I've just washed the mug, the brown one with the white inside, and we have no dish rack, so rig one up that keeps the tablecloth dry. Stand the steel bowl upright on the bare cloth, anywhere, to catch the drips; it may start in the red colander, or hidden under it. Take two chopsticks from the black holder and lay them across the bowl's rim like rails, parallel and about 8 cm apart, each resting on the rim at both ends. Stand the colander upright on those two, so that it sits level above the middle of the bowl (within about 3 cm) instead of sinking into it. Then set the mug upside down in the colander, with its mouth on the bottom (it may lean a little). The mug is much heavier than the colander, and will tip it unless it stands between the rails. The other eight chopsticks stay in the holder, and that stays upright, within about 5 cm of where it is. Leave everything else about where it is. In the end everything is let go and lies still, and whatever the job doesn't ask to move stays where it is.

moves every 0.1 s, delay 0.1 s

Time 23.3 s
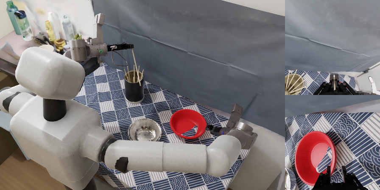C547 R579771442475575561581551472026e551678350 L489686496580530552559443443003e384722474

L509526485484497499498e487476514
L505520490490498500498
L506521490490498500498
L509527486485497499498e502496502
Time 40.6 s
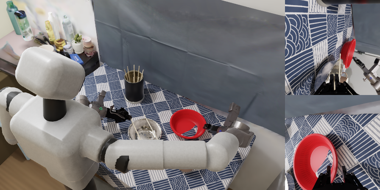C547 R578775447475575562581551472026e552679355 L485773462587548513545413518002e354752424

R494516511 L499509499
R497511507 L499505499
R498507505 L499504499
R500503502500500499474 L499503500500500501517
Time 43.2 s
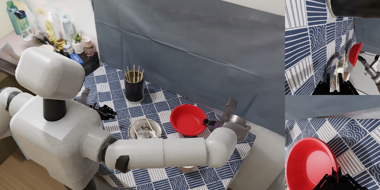C547 R576772451475575561582550472003e552678357 L464770464586549513546413519018e335742420

hold
hold
hold
R490495498
R479490496
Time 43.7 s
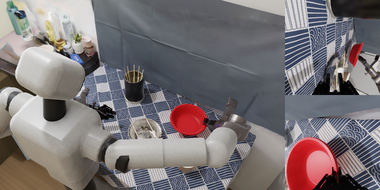C547 R575771451475575561582550471003e551677355 L463770464586549513546413518018e334742420

R469484496500498500498
R466482496
R470483497501498500498
R470486496501497500498
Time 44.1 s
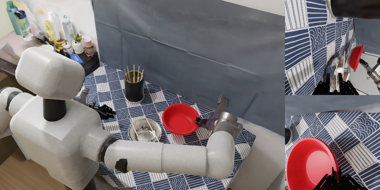C547 R564766449475576560583549472003e551676346 L463770464586549513546413518018e334742420

R467488495500497500498
R466489496499497501498
R465491496500496501498
R464493495500496500498e497507485
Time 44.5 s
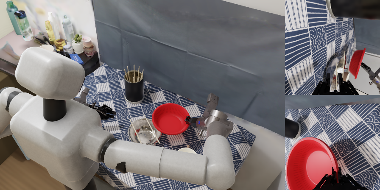C547 R551763447473577558584549475003e549677339 L463770464586548513546413518018e334742420

R465494495499496500498
R464493496499496500498
R464495495499496500498
R464495495500496500498
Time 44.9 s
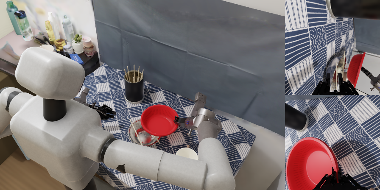C547 R537761444470578554585548478003e548678335 L463770464586548513546413518018e334742420

R465499495499496500498
R464503495499496500498
R474510496500497500498
R483517496
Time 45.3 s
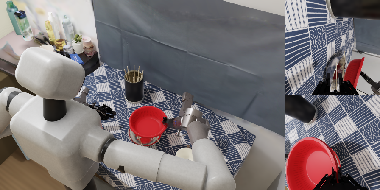C547 R524761443468579552586547482003e548679334 L463770464586548513546413518018e334742420

R493517497
R496514498
R499509499
R499506499
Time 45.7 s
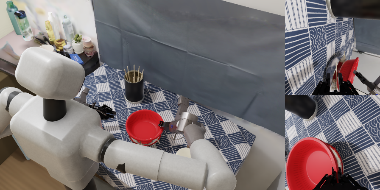C547 R521767442467579552586547483003e549679336 L463770464586548513546413518018e334742420

R500503500499499500523
R500502500499499500523
R500501499500500500517
hold
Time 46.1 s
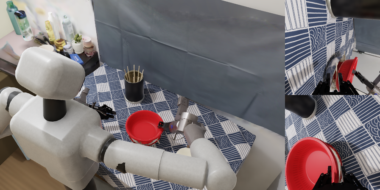C547 R521767442467579551587547483023e549678337 L463770464586548513546413518018e334742420

hold
hold
hold
R503493495
R507485490
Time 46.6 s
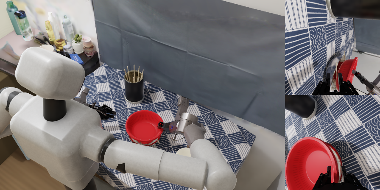C547 R521767441467579551586547483024e548679335 L463770464586548513546413518018e334742420

R512476486501499499500
R514472483502498498500
R514477480504494495506
R514484478505491493506
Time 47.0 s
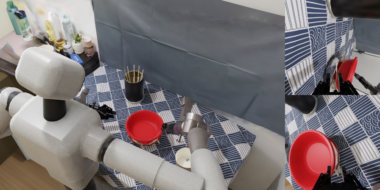C547 R525760433467581549588545486025e544686324 L463770464586548513546413518018e334742420

R513493476506489491500
R512499476506487490500
R509503475505487490500
R510506474505487490500
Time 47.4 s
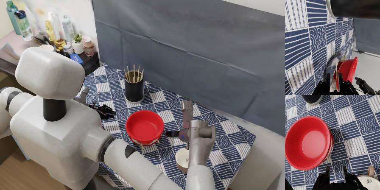C547 R530759423470582549595531507030e536695312 L463770464586548513546413518018e334742420

R509506473505486490500
R510507471504486489500
R510507472504487489500
R510507472504487490500
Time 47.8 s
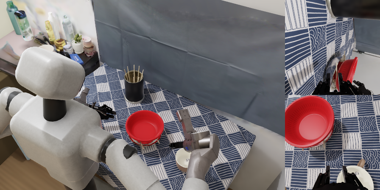C547 R535761412473583549595514529030e528697304 L463770464586548513546413518018e334742420

R510506472504486490500
R511507471505487489500
R507504482503493494500e483506489
R506504484501494495500e486507492
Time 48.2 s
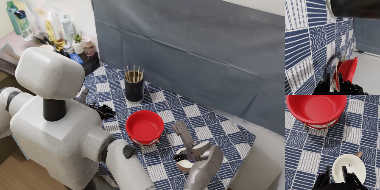C547 R538764402475584549588498548030e519697297 L463770464586548513546413518018e334742420

R508502486503492493500
R508503484503493493500
R505502490502496496500
R504502491501497498500
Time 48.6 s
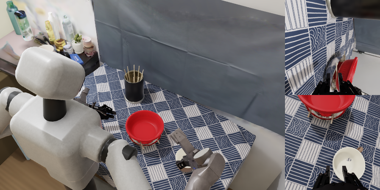C547 R540765396478584549581488557030e514698295 L463770464586548513546413518018e334742420

R504502491501496497500
R505502491501496496500
R504501492501497497500
R504501492501497497500
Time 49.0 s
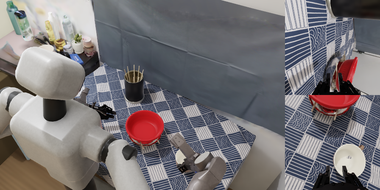C547 R541766393478584549577484562030e512698293 L463770464586548513546413518018e334742420

R503501495
R502501495501498498500
R503501494501497498500
R503501495
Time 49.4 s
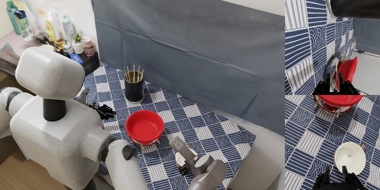C547 R542766391479584550574480565030e511698292 L463770464586548513546413518018e334742420

R502500498
hold
hold
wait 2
R499504503500504499500 L502497500503503498511
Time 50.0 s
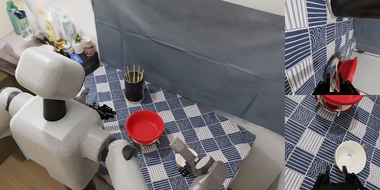C547 R542766391479584550573480565030e510698292 L463770464586548513546413518018e334741420

R497508507500508499500 L504494501507505497511
R491512511500512500500 L505494504510507496507
R490515514500514501500 L508491503512509494500
R489516515500511501500e495517502 L508492504514509493500
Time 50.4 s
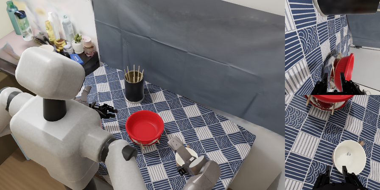C547 R542770394487585552582479554030e508699292 L465766464590541511541409505029e333741422

R491517515500509500500e498518504 L508491503514509493500
R494514517501505500500 L508492503514510493500
R494514513 L509491504514510493500
R498510508 L509492505514510493500
